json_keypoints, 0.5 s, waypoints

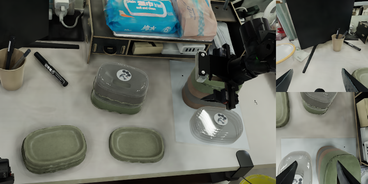R 406 -217 130, 30 35 -89, 95 -16 26, 67. L 244 328 142, 98 13 -13, 12 -99 -4, 88. Camera -105 192 772, 59 -27 -76, -17 -96 21
{"right": {"points": [370.5, -259.1, 236.2, 365.0, -210.2, 118.4, 447.7, -224.0, 140.8]}, "left": {"points": [125.6, 313.5, 157.6, 250.2, 275.0, 140.2, 237.1, 381.9, 144.6]}}

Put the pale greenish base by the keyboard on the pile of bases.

{"right": {"points": [333.4, -209.8, 196.5, 307.5, -148.6, 85.5, 402.1, -163.2, 97.3]}, "left": {"points": [125.6, 313.4, 157.7, 250.2, 274.8, 140.5, 237.2, 381.8, 144.8]}}
